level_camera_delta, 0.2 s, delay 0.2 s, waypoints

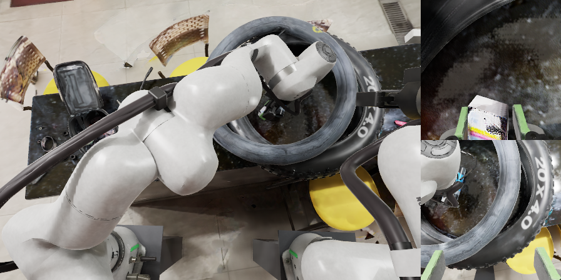R 358 527 272, 2 89 46, 100 -2 -1, 91. L 187 904 420, -29 96 -4, 41 16 90, 49. Camera 923, -2 95 32, 100 2 0

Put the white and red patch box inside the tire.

L502491498500500500500
